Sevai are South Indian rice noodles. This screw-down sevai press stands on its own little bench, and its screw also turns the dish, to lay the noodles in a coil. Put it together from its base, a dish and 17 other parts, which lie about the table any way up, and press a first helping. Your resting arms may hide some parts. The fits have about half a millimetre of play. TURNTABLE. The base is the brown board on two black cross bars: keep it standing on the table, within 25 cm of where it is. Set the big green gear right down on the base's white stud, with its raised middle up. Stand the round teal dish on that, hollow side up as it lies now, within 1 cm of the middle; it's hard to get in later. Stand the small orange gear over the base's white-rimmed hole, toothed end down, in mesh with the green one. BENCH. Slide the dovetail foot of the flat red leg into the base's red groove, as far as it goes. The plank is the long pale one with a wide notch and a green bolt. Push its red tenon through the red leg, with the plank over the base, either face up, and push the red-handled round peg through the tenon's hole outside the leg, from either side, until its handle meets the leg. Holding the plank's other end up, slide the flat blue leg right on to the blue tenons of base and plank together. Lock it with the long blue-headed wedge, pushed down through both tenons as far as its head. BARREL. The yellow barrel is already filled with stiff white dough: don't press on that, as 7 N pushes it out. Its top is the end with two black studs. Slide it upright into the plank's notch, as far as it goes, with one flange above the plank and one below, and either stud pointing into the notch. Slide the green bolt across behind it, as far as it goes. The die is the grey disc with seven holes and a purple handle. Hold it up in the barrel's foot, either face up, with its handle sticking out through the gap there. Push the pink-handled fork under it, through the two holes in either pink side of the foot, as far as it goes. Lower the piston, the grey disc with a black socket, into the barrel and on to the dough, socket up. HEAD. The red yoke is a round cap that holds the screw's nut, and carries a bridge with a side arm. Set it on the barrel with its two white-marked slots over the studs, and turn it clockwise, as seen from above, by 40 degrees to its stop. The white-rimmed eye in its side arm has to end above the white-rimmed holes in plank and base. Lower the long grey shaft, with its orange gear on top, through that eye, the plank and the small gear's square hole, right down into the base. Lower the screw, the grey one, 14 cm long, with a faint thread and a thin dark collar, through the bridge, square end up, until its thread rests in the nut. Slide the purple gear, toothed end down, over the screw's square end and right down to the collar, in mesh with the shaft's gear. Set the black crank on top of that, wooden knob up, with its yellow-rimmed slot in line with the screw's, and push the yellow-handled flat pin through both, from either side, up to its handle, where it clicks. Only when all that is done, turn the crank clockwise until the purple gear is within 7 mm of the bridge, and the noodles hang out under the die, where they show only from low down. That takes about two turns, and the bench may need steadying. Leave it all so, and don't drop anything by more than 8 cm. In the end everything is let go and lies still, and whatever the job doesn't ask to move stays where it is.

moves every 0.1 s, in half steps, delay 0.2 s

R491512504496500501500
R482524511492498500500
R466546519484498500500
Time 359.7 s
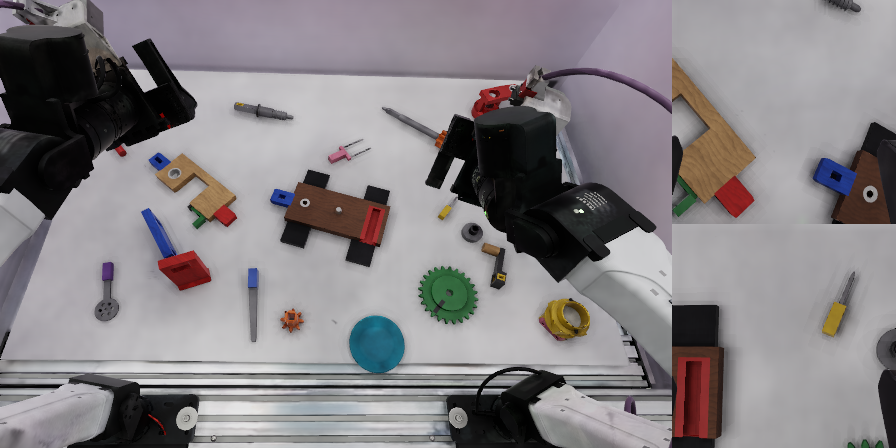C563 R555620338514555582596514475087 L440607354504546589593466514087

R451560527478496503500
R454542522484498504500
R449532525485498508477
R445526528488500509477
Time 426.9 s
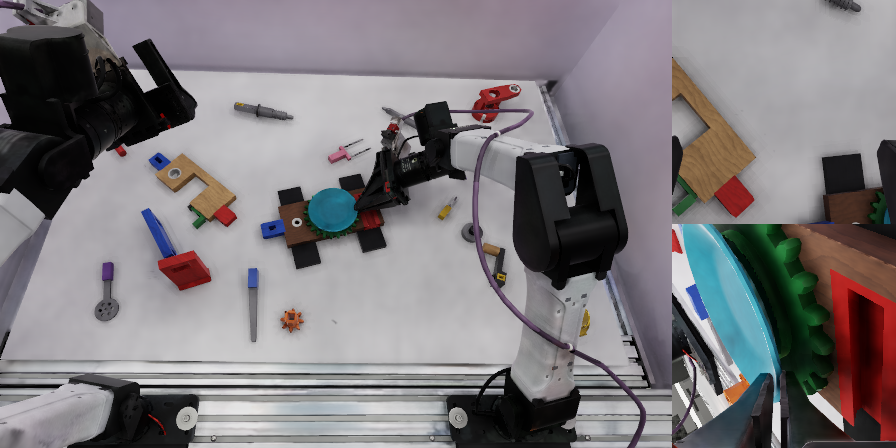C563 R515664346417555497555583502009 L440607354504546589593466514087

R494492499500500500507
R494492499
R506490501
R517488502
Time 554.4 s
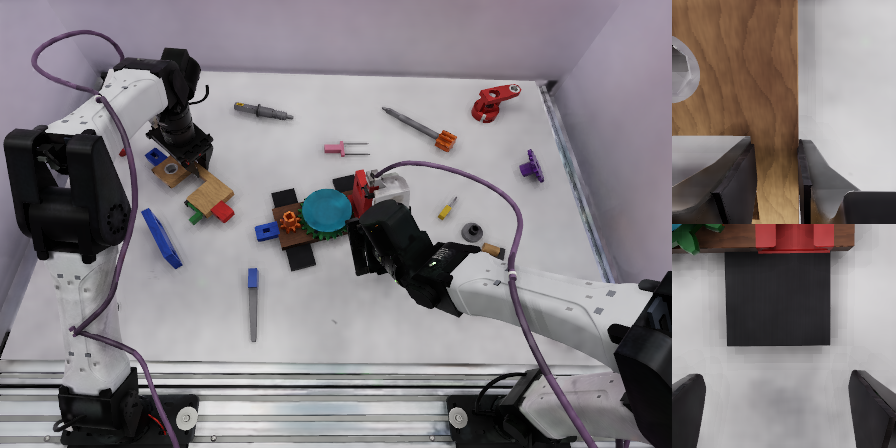C563 R523666326480571567596500529062 L432670369481597515564501577018

hold
hold
hold
L496502499500492500490
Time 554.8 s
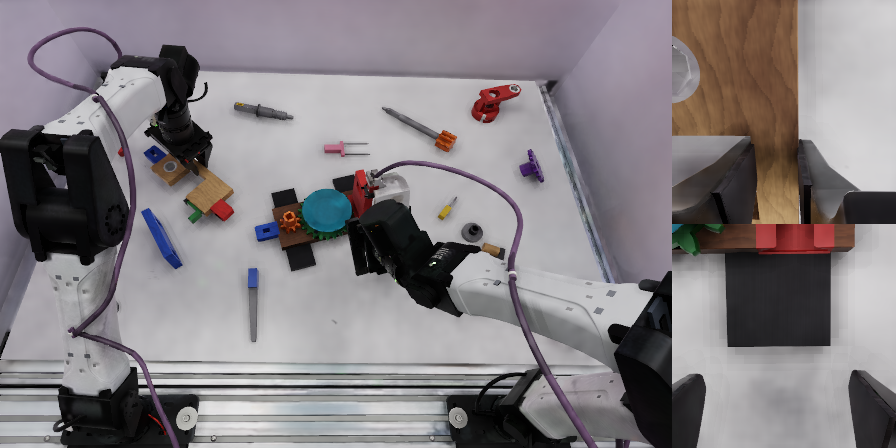C563 R523666326480571567596500529062 L432669369481597516564500577018

L491504496500486500490
L484502494500474498490
L477502491498464499490
L470502489498454499490
L466502488498450500490
L466504488498448500490
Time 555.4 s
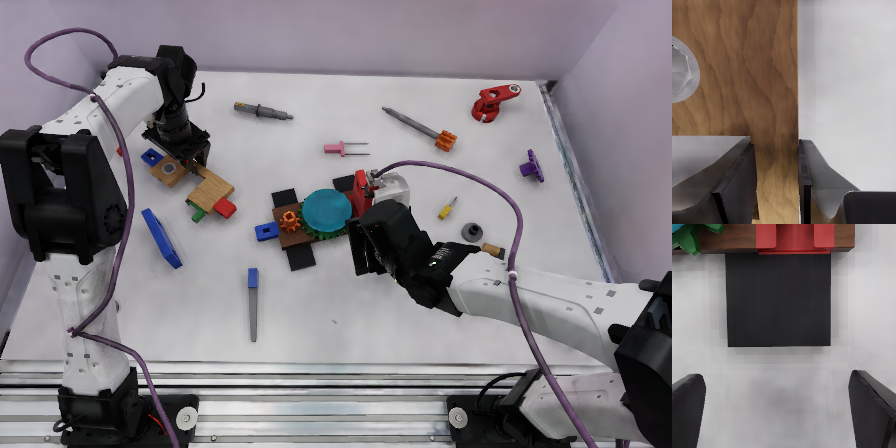C563 R523666326480571567596500529062 L431669369481597514556499583018

L466504488499446502490
L464506486497446503490
L464508486497446505490
L462508487497446505490
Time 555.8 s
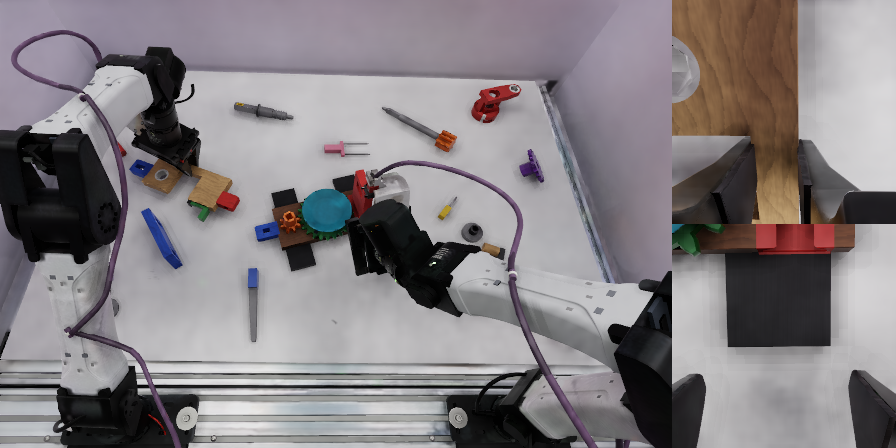C563 R523666326480571567596500529062 L427669368480598509535498594018

L461512485497446505490
L463514484495446503490
L463516484495448503490
L471524484495460503490
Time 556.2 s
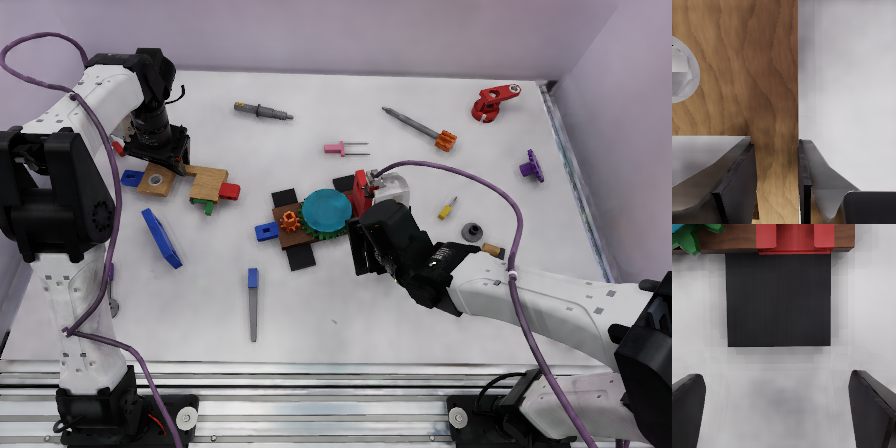C563 R523666326480571567596500529062 L423668367479598506512497599018

L480532486493472504490
L486538487493482504490
L490544484491490504490
L490550484491494504490
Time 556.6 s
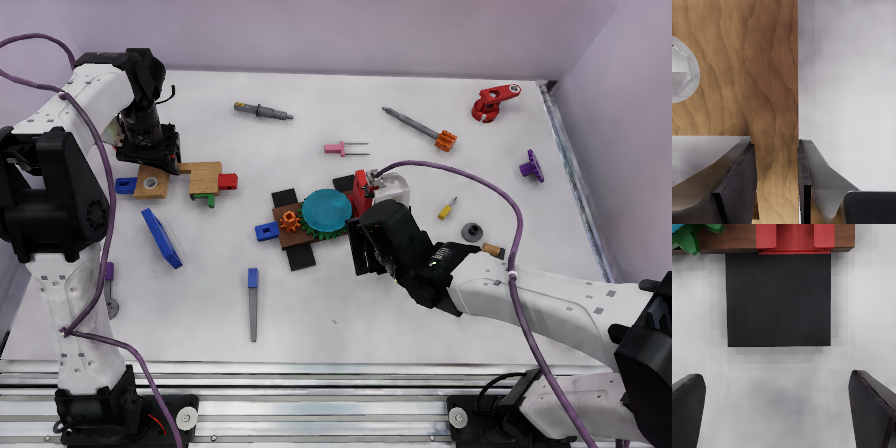C563 R523666326480571567596500529062 L420668367478598503494496600018

L491554480489496505490
L491552482489496505490
L490546484489496505490
L490542486491496504490
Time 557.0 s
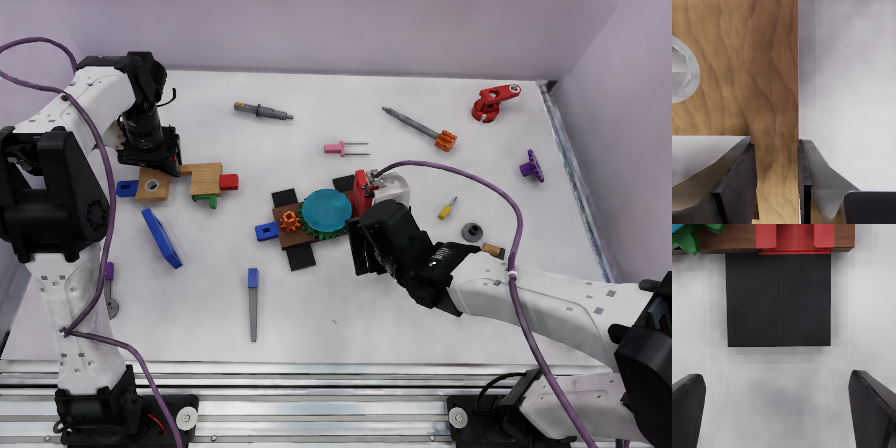C563 R523666326480571567596500529062 L420670367478598502492496600018

L490542484489496505490
L490542484489496505490
L491542482489498505490
L491542482489498505490
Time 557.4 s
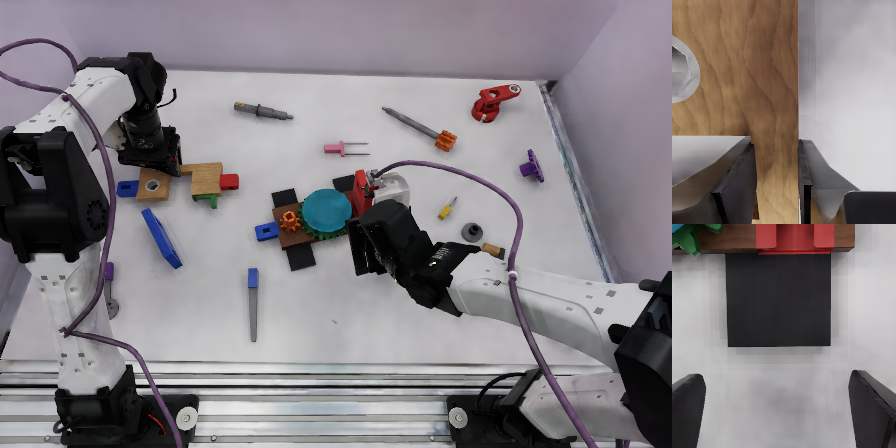C563 R523666326480571567596500529062 L420670367478598503492495600018

L494538483488498503490
L496526491492498502490
L497510497
hold
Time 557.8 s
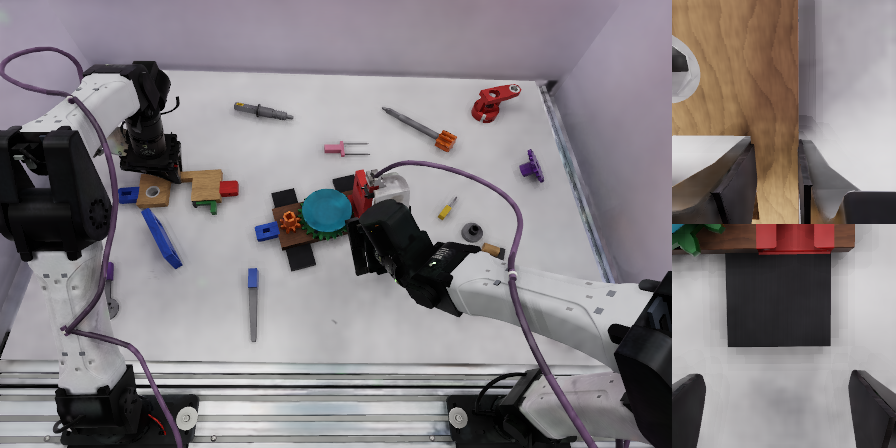C563 R523666326480571567596500529062 L419674365476597499491499600018

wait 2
L500500500
L500500500500500500514
L500500500500500500513
L500500500500500500512
hold
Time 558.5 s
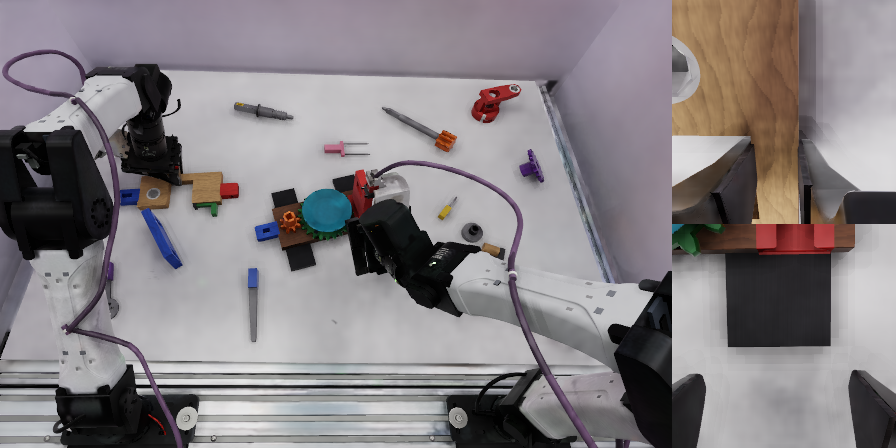C563 R523666326480571567596500529062 L419675365476597498490500600024

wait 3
L504490501
L506480501
L511464501
L515448502
L517438504
